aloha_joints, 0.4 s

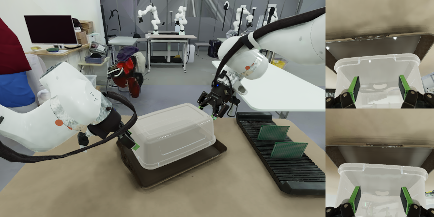R joints 8 31 6 -87 32 106 60, 620 -149 114, -24 49 -84, -87 -49 -4, 74. L joints 3 -11 -31 -146 -58 156 -97, 464 134 104, 29 -47 -83, 88 48 4, 74. Camera -51 24 515, 88 1 -47, 1 -100 1
[0.058, -0.191, -0.549, -2.545, -1.004, 2.726, -1.697, 0.85, 0.137, 0.535, 0.104, -1.517, 0.560, 1.844, 1.051, 0.85]

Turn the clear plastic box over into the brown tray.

[0.039, -0.167, -0.558, -2.536, -1.052, 2.762, -1.675, 0.84, 0.142, 0.535, 0.119, -1.542, 0.588, 1.852, 1.041, 0.85]
